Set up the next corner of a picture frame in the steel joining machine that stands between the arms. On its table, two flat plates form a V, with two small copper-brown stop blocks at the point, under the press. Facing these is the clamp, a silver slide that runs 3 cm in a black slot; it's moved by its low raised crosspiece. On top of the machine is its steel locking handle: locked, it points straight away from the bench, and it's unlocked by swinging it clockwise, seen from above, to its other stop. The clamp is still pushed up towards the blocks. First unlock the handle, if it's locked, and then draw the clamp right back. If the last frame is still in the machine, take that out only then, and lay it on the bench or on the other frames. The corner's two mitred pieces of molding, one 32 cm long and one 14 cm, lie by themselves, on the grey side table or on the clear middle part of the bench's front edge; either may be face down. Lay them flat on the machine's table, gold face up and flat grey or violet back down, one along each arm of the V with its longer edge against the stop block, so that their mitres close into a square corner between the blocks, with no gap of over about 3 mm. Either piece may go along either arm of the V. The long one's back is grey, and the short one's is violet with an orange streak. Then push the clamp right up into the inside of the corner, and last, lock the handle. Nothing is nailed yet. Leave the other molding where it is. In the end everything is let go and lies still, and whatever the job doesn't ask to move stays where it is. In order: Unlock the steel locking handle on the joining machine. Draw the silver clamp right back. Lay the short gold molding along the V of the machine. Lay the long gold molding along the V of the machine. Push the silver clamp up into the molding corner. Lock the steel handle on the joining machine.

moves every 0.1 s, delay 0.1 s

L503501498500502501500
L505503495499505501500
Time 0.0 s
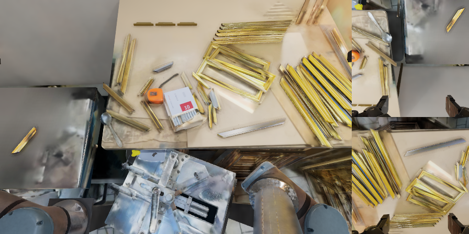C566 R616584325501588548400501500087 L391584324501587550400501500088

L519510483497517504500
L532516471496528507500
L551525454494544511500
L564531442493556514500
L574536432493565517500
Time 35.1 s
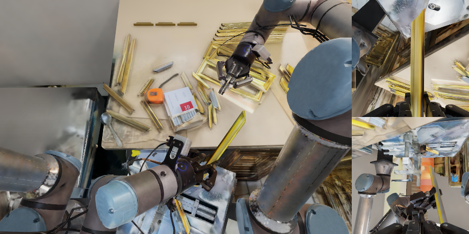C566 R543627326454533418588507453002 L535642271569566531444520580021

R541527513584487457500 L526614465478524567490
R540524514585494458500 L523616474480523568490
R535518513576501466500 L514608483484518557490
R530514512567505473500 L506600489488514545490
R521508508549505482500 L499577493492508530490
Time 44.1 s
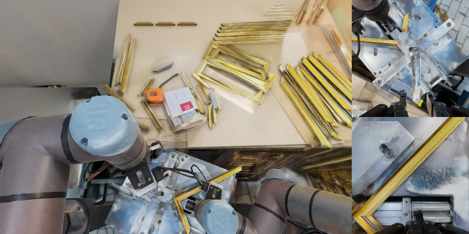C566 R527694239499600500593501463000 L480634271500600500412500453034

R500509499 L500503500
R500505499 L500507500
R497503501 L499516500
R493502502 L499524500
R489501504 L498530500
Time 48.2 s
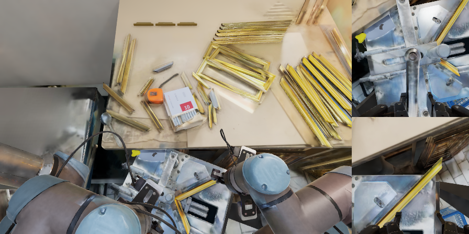C566 R552667266500600500593500463059 L483649236500600500591500459034

R555461553 L529500489500456500500
R541471539 L519499494500473500500
R526482524 L510499497500485500500
R515490514 L506499498500492500500
R508495507 L503499499500496499500
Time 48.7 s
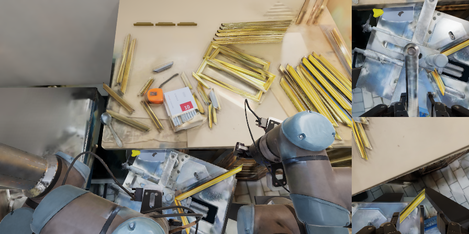C566 R566657279500600500593500463059 L490649234499600500600501496034

R504498503 L501498499
R502499501 L499494500
L498490500
L498472500
L498457500
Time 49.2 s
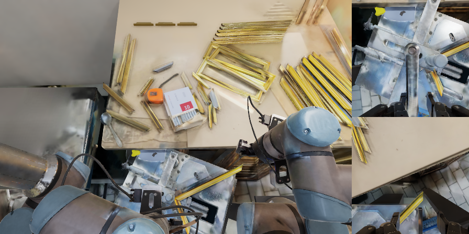C566 R567656280500600500593500463059 L490647234500600500600500498034

L498454500
L499457500
L499469500
L499480500
L499489500
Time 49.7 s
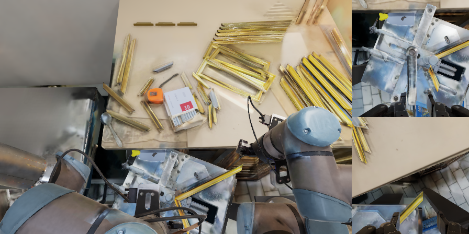C566 R567656280500600500593500463059 L490636234500600500600500498034

L499495500
L499498500
hold
hold
L499502500
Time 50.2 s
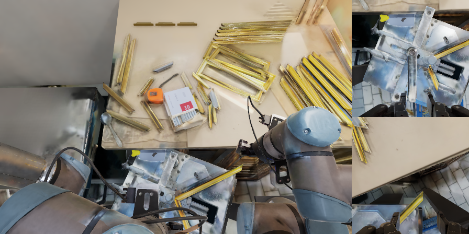C566 R567656280500600500593500463059 L490634234500600500600500498034

L500502500
L500502500
hold
hold
hold
hold
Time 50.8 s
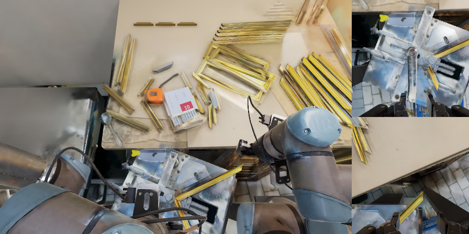C566 R567656280500600500593500463059 L490634234500600500600500497034

hold
hold
hold
hold
hold
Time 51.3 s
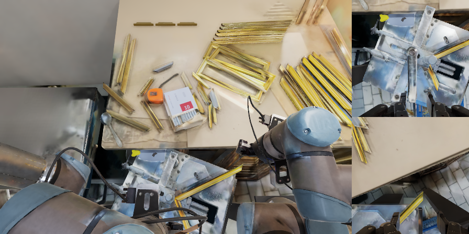C566 R567656280500600500593500463059 L490634234500600500600500498034

hold
hold
hold
hold
hold
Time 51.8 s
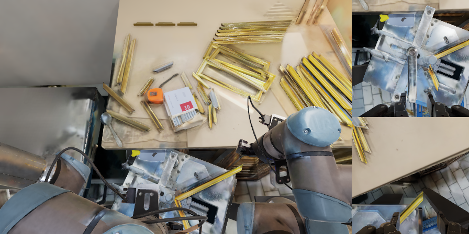C566 R567656280500600500593500463059 L490634234500600500600500498034

done
